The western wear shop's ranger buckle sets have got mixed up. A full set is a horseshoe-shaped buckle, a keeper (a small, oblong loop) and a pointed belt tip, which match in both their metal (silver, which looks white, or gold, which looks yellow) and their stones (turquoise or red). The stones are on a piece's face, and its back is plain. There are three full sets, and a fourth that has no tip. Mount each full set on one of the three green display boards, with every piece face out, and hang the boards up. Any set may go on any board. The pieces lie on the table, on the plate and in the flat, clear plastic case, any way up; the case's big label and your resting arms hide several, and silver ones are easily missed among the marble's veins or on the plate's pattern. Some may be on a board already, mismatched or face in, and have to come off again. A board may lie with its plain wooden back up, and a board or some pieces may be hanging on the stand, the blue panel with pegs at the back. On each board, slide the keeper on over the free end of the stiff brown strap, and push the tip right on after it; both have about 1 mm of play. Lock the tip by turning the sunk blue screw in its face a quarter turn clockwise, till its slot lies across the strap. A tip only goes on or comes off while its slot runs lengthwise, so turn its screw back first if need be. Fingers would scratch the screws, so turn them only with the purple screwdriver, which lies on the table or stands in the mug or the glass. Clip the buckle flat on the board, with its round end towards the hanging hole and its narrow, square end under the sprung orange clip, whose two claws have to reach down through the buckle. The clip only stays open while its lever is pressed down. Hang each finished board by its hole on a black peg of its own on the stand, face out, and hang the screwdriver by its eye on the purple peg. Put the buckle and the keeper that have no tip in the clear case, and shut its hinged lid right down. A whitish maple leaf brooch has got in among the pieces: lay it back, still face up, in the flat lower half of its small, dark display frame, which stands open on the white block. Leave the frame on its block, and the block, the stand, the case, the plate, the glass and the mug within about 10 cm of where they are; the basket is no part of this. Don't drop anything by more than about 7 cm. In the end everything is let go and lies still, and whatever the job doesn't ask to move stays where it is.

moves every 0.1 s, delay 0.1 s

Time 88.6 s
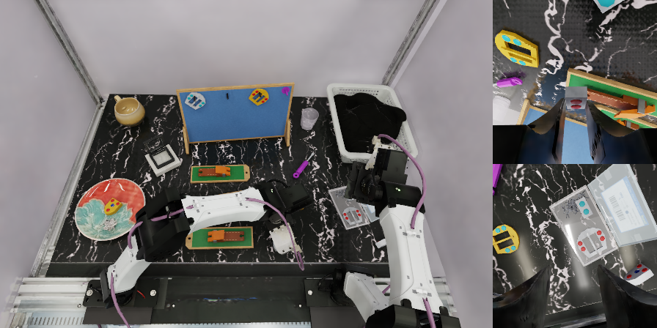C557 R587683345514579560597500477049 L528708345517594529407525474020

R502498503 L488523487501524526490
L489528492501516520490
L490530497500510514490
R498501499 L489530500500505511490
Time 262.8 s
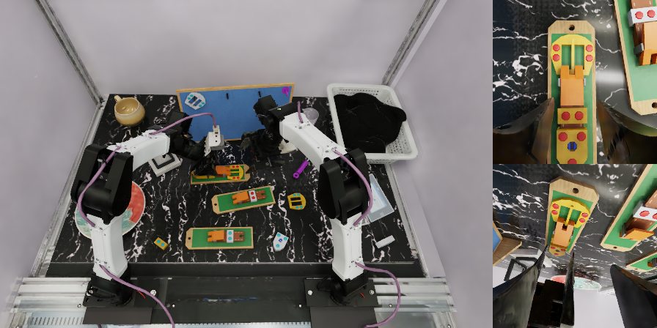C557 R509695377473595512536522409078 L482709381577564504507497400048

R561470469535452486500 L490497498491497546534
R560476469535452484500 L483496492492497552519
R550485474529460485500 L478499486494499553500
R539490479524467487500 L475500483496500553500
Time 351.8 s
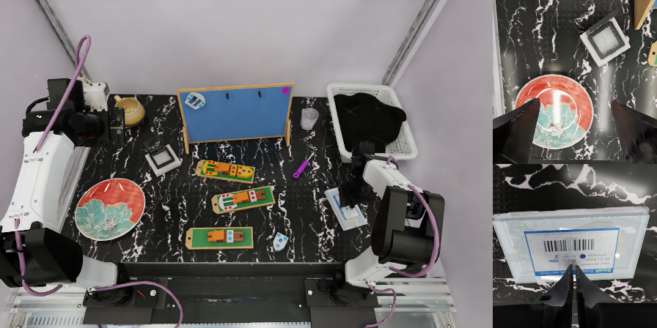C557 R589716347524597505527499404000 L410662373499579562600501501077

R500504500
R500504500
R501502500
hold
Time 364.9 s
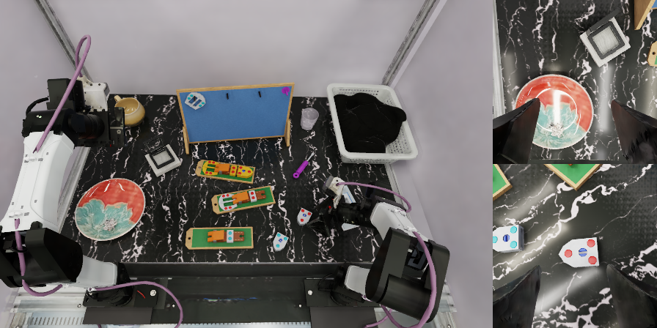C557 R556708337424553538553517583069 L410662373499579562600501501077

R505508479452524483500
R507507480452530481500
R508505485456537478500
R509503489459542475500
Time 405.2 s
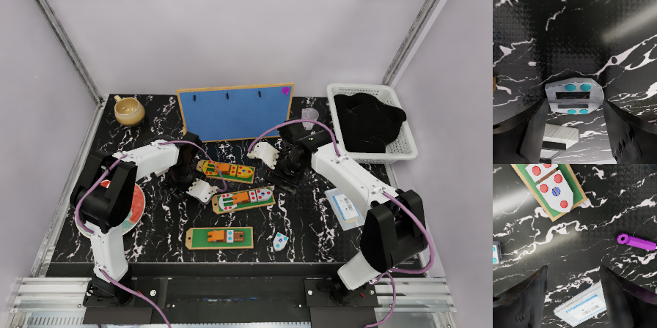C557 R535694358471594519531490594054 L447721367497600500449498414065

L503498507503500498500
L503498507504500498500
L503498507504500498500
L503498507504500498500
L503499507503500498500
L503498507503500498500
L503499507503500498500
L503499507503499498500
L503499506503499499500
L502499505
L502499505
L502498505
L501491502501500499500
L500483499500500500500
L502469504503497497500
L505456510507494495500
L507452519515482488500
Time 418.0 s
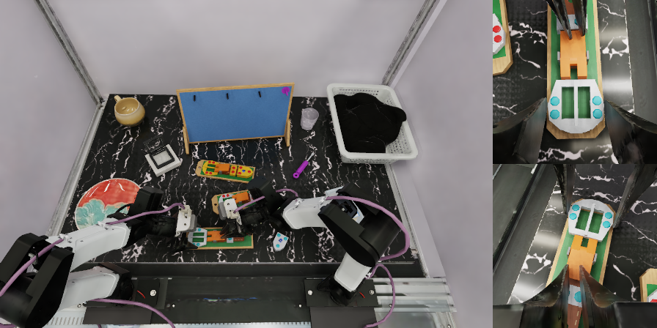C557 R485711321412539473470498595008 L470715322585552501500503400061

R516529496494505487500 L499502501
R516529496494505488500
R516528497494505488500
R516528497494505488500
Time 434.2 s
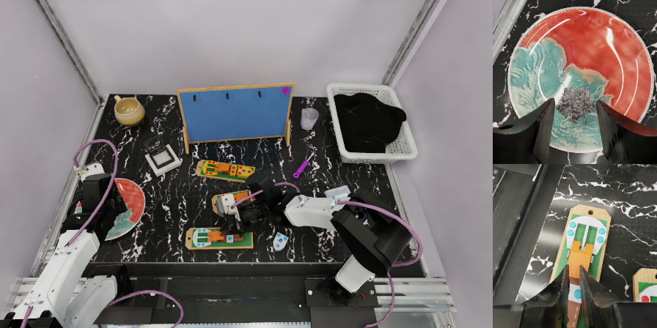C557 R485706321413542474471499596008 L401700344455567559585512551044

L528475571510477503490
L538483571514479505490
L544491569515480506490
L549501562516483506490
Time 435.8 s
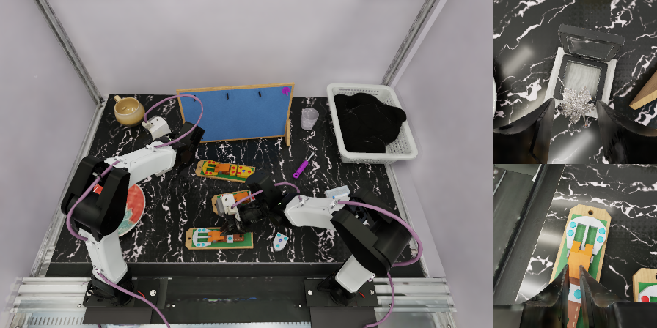C557 R485706321413542474471499596008 L434701388437553556568502574044

hold
hold
hold
hold
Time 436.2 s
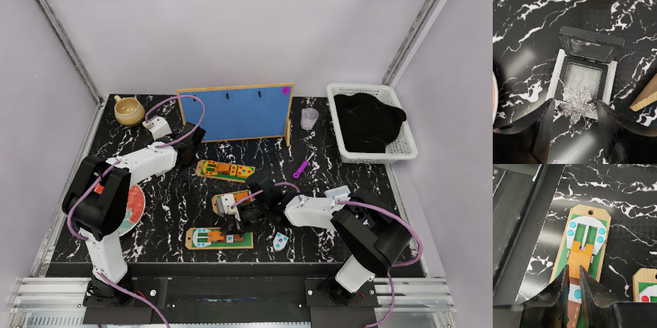C557 R485706321413542474471499596008 L434701388436552557567503574044

hold
L499503504500500499490
L498505509501499498490
L495510514
L493513519502500498490
L492512521503500497490
L490511520502500497490
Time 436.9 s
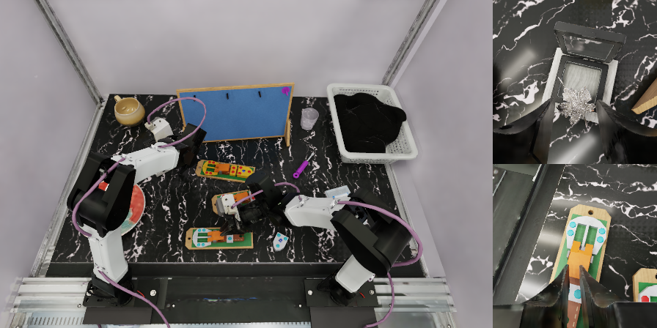C557 R485706321413542474471499596008 L433705390435551556567504574044

L493511516
L496512513
L498512510
L498513509500501497490
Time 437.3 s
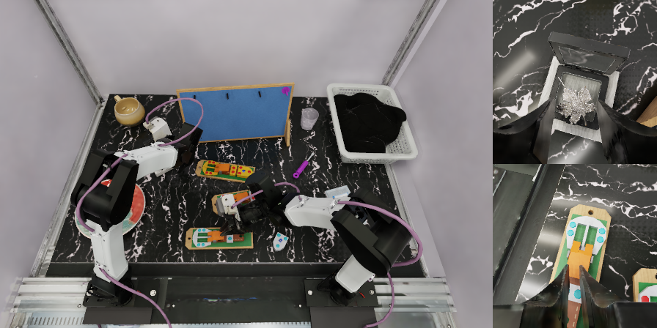C557 R485706321413542474471499596008 L431708393434550556566503575044

L497512506
L496512504498501498490
L497509503
L497507502
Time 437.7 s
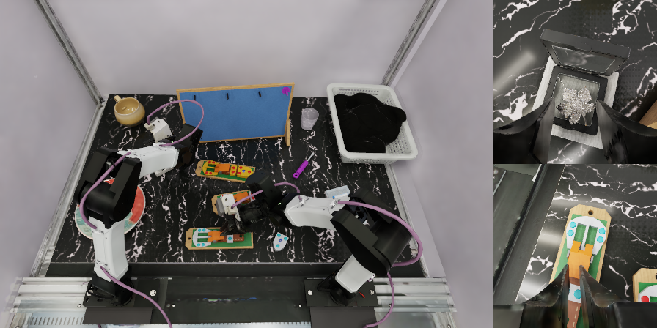C557 R485706321413542474471499596008 L431710394434550556566503575044

L498505502499501497490
L498505502499501497490
L498505501499501497490
L498505502499501497490
L498505501
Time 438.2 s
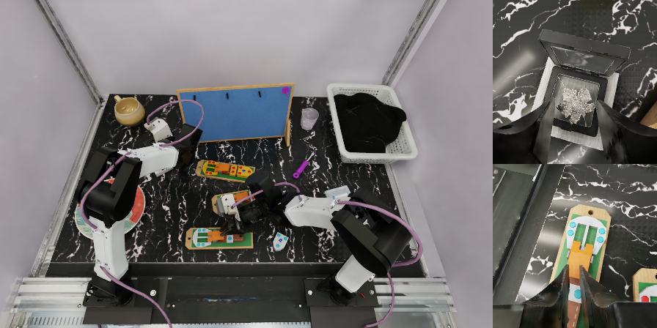C557 R485705321413542474471499596008 L431710395434551556566503575044

L499504500
L500504498
L501502498
hold
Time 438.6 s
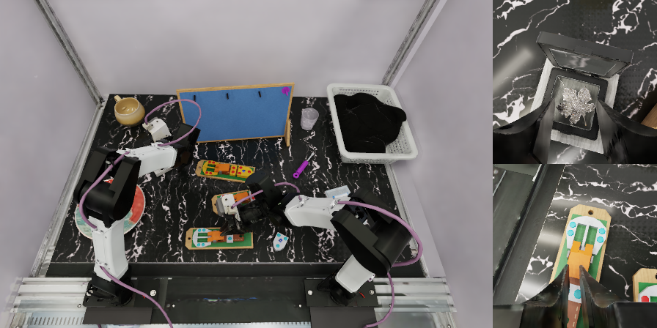C557 R485705321413542474471499596008 L430711395436552556566502575044

L500501498
hold
L500501498
L500501498
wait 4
L500501498499500501517
L500501498499500501517
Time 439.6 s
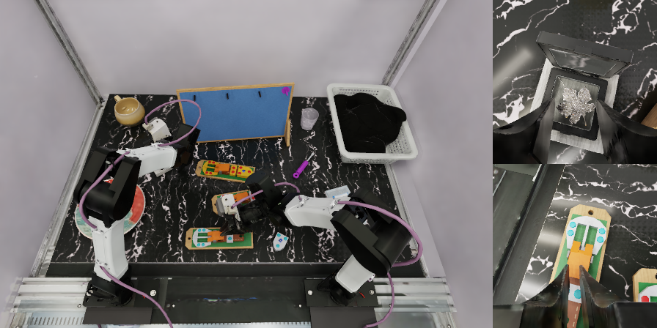C557 R485705321413542474471499596008 L430711395436552556566502575045

L500501498499500500514
hold
hold
hold
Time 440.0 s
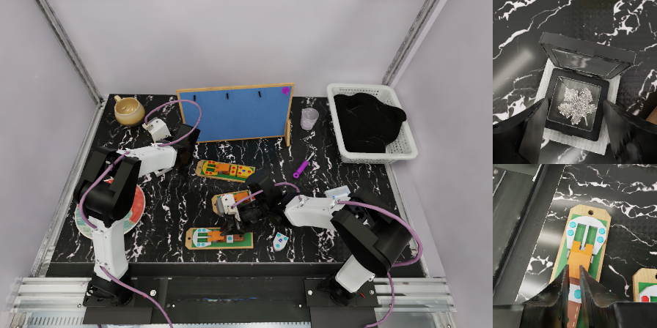C557 R485705321413542474471499596008 L430711395435551556566502575060

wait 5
R505500499498503495540 L504489492497501501500
R510500498496505489540 L506478484494501503500
R523508501492514476540 L511464486497501501500
R534513505490521465535 L516450493503501500500
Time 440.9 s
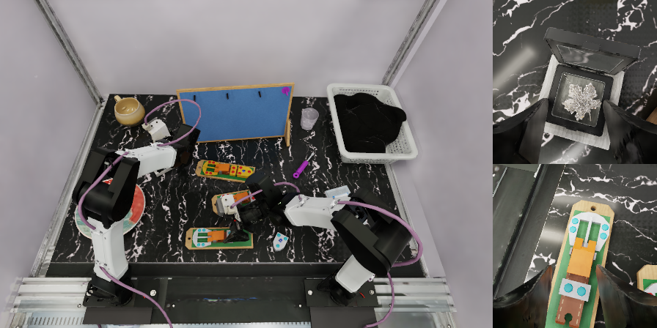C557 R486707321414545474473503596048 L430711392435554554567506574060

R547516503489527456530 L513453503508499499500
R558519498488529450516 L507459509510498499500
R572516492489530446500 L502470511510497499500
R581509489491531443500 L499477510509497500500
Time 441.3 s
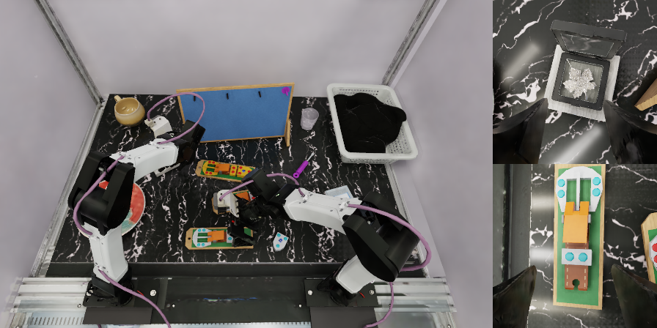C557 R495710323431570485497518598081 L434705389437556553568509572060

R587498487496529444500 L500477511509497500500
R589488486499526445500 L500477512510497500500
R586480487503523449500 L500477512509498500500
R583474490505522452500 L499480509508498501500
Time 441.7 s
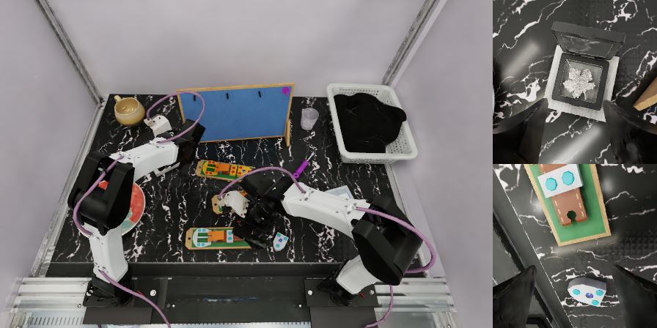C557 R515711321468595493530517594081 L434703389437556553568507573060

R560484492505516466500 L498486507506498501500
R539496494504512479500 L498492505504498501500
R523500495503507488500 L499498503
R516500496502504492500
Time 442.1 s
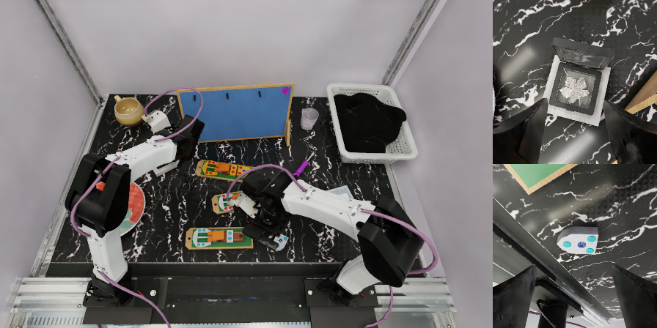C557 R528708320494600498546504589081 L434699391436553555567503574060

R514500496501502493500 L500502501
R514500495501502494500 L500502501
R514500495501502494500 L500503500
R514500495501501494500 L501503500
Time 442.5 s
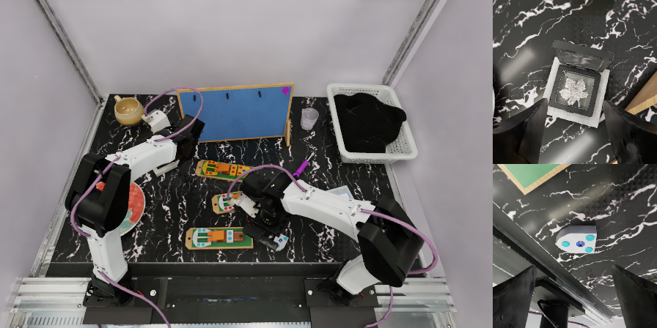C557 R529708320495600499547503588081 L434698392435552556566503575060

R512499495501501494500 L501503500
R509498497501501496500 L500503500
R505498498 L500503500
R503499499 L501503500
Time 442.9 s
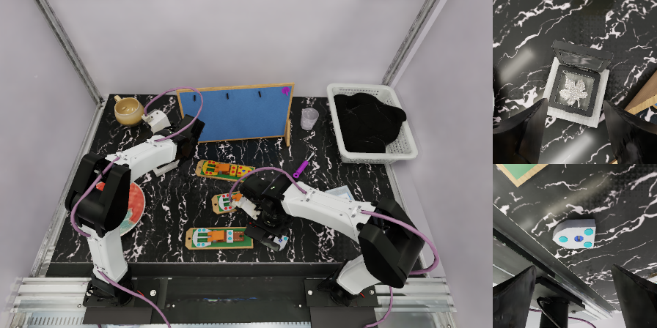C557 R531708319500600500548500588081 L434698392435552556566502575060

L501503500
L501503500
L500503499
L500503499
L500503499
L500503499
L500503499
L500503499
L500503499
L500502499
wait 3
R498506502500499501500
R496512503501499502500
R497520503
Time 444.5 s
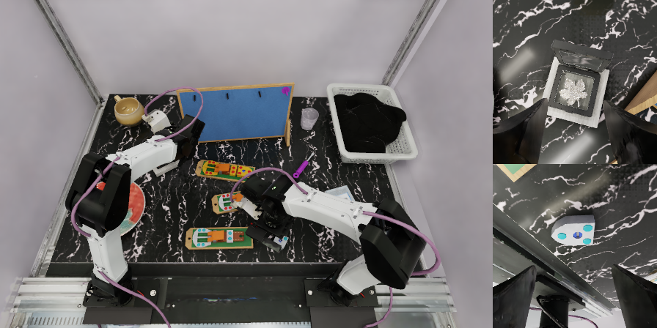C557 R532708319501600500549499587081 L434698392435552556566503575060

R495526504502498503500
R494528504502498502500
R494527504
R493524505
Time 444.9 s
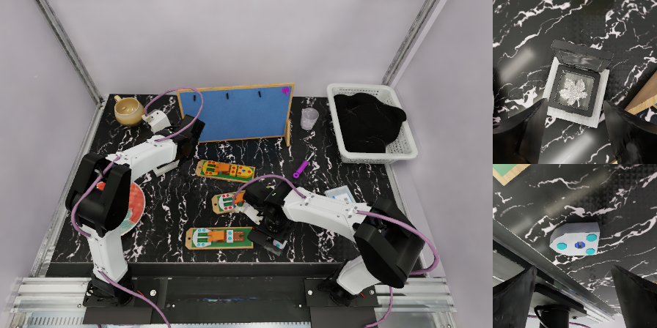C557 R533715318501600500548500587081 L434698392435552556566503575060

R494522505501499502500
R495518504
R497515503500499500500
R497510503
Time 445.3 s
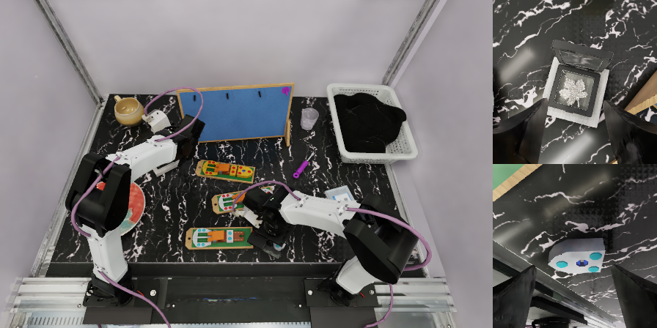C557 R533720317501600500548500588081 L434699392435552556566502575060

R496507503
R496505503
R497505503
R497505502
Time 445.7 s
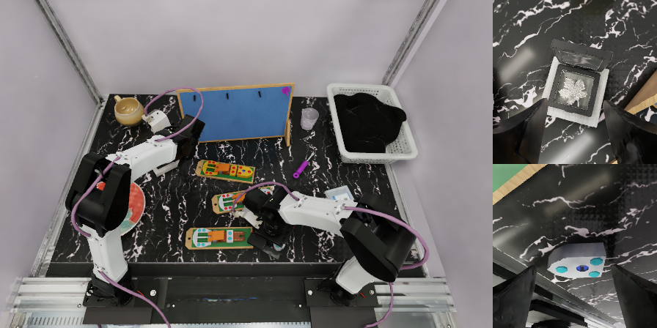C557 R533721318501600500548500588081 L434699392436553556566502575060

R497505502
R498504502
R498502501
hold
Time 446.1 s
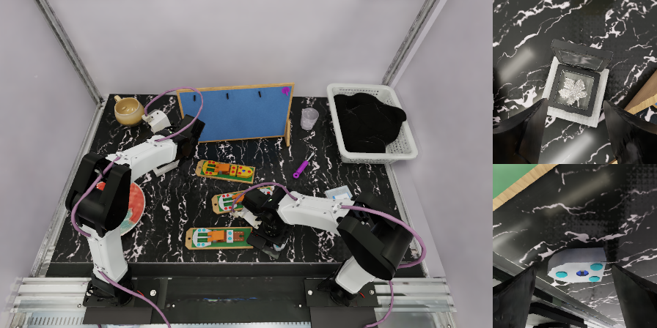C557 R533722318501600500548500588081 L434699392436553556566502575060

hold
hold
hold
R501500500499500500462
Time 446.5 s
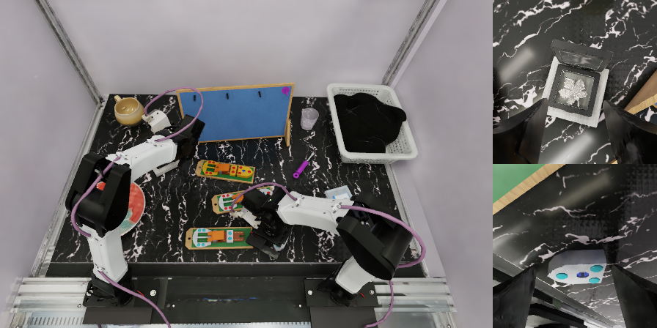C557 R532723318501600500548499588081 L434699392436553556566502575060

R501500500499500500462
R501500500500500500473
R500500500500500500490
R500500500500500500490
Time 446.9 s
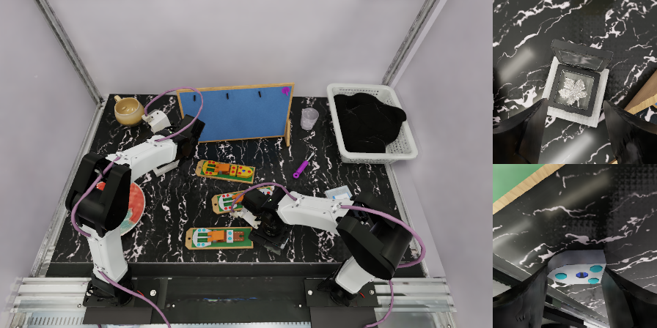C557 R532723318501600500548499588053 L434699392436553556566502575060

R500500500500500500490
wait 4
R503491498498500499490
R506483495497500498490
R505475501498506498490
R501469509500512500490
R498472525502527502490
R499479535504540503490
